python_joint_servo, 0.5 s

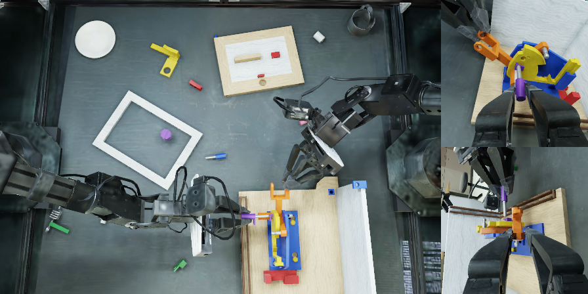R joints -27 -2 56 91 59 -76, -40 -129 121, -63 66 -42, 57 3 -82, 13. L joints -19 19 36 -27 -40 -1, -108 -45 103, -3 -95 -31, -96 -6 27, 10. Camera -122 3 857, 20 0 -98, 1 -100 0
right.servo_j([-0.478, -0.035, 0.977, 1.583, 1.027, -1.329])
right.gripper.move(0.013)
left.servo_j([-0.330, 0.336, 0.629, -0.471, -0.697, -0.014])
left.gripper.move(0.010)

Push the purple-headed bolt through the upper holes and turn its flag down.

right.gripper.move(0.007)
left.servo_j([-0.348, 0.326, 0.602, -0.491, -0.703, 0.019])
left.gripper.move(0.004)
